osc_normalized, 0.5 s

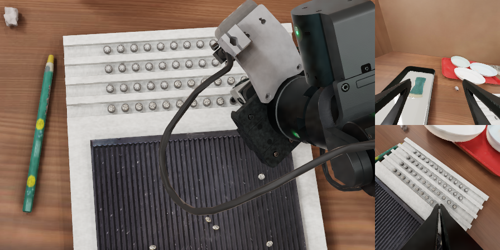R 277 -96 40, 43 40 -81, 71 -71 2, 5. L 243 265 178, 100 5 -9, 6 -99 11, 95. Camera 4 8 730, 33 -7 -94, 1 -100 7

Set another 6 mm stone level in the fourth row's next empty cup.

[-0.002, -0.001, 0.000, 0.003, 0.006, 0.000, 0.98, 0.000, 0.000, 0.000, 0.000, 0.000, 0.000, -1.00]
